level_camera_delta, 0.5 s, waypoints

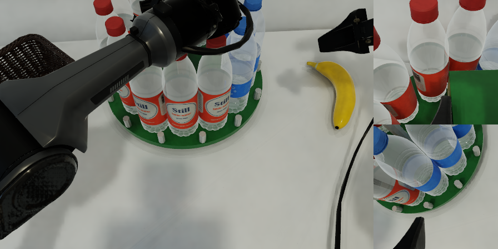R 231 336 359, -53 73 43, 83 34 44, 100. L -26 342 480, -18 56 81, 98 1 22, 71. Camera 587, -3 84 54, 100 4 0

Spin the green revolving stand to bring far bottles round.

R500500500500500500501 L500502501500505500482
